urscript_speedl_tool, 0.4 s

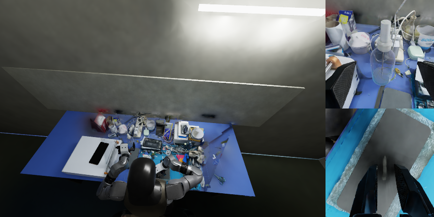R -12 997 212, -43 87 -25, -48 2 88, 20. L -245 878 386, -7 32 94, 100 0 8, 82. Camera 1024, 1 77 64, 100 -2 0

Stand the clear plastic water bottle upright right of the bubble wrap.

speedl(in_tool([0.008, -0.001, -0.013, 0.00, 0.01, 0.00]), a=5) # right
rq_move(193) # right
speedl(in_tool([0.004, -0.002, 0.027, 0.00, 0.00, 0.00]), a=5) # left
rq_move(72) # left
